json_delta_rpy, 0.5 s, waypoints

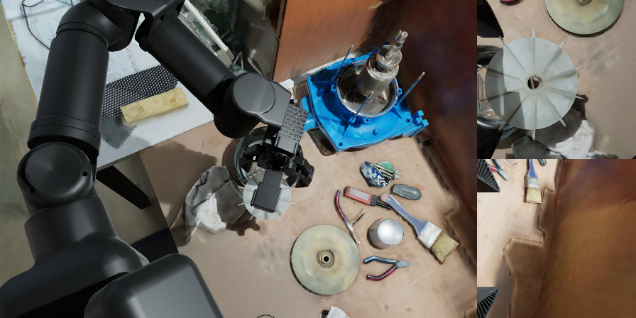R 485 -321 183, 78 24 -58, 29 -96 -1, 108. L 327 184 100, -7 -8 -99, -75 67 0, 107. Camera 171 21 1064, 10 23 -97, 91 -41 0

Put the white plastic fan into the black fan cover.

{"left": {"position": {"x": 41.0, "y": 57.1, "z": 6.9}, "rotation": {"roll": 5.0, "pitch": -4.5, "yaw": -16.4}, "grip": 0.85}}
